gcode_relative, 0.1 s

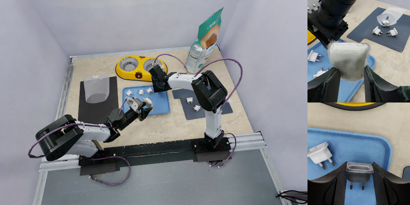R 383 -68 33, 59 7 -81, 12 -99 0, 38. L 212 15 140, 60 -80 -2, -80 -60 0, 34. Camera -190 12 889, 49 -3 -87, -10 -99 -2

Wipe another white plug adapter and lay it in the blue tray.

T1 G91 G1 X0.0 Y0.0 Z0.0 A0.1 B0.1 C0.0 S0.0
T2 G91 G1 X0.0 Y0.0 Z0.0 A0.0 B0.0 C0.0 S0.0
